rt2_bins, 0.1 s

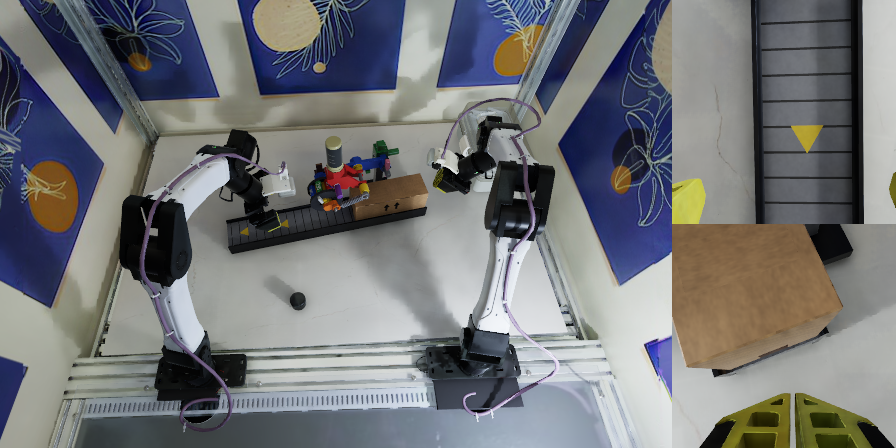R 456 -292 78, 14 59 -80, 98 -20 3, 0. L 386 149 104, 12 -38 -92, -98 -20 -4, 93. Camera -196 -23 941, 53 1 -85, -3 -100 -3

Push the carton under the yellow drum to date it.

0 128 128 128 128 128 127 255 128 128 128 128 128 128 1
